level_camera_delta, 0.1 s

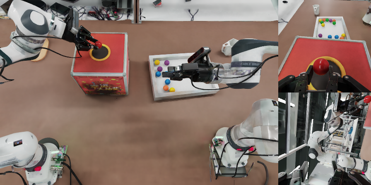R 119 556 316, -97 -21 -10, -22 96 15, 51. L -212 691 551, 73 67 9, 12 0 -99, 34. Camera 1027, 2 92 38, 100 -2 0

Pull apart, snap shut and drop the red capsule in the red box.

R498500501500500500499 L501516491499501505466
